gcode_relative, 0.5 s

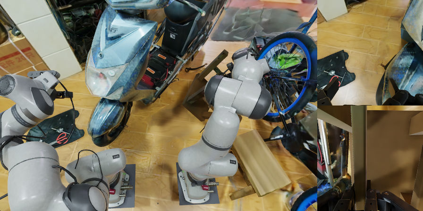R 518 -397 393, 16 63 -76, -37 -68 -64, 18. L 344 450 584, 46 -2 -89, 1 -100 3, 88. Camera -172 -17 1348, 50 -2 -86, -4 -100 0

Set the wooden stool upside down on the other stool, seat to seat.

T1 G91 G1 X-8.9 Y-16.5 Z52.4 A-1.9 B0.8 C-14.3 S0.0
